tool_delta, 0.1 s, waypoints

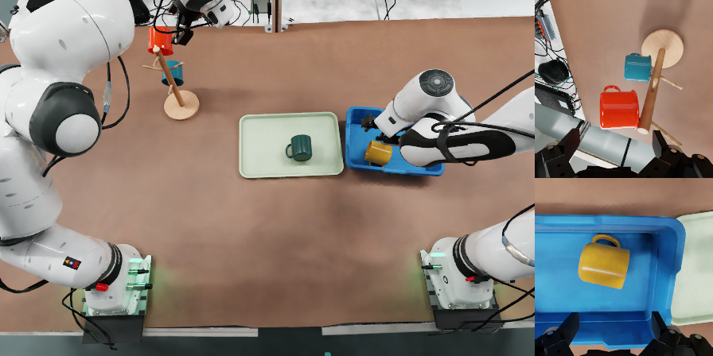R 348 916 524, -1 98 22, -100 -3 9, 89. L -292 697 746, -64 75 17, 9 30 -95, 89. Camera 1043, -2 93 37, 100 2 0

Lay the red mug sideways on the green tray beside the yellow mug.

R520496502509496510499 L500500500500500500500
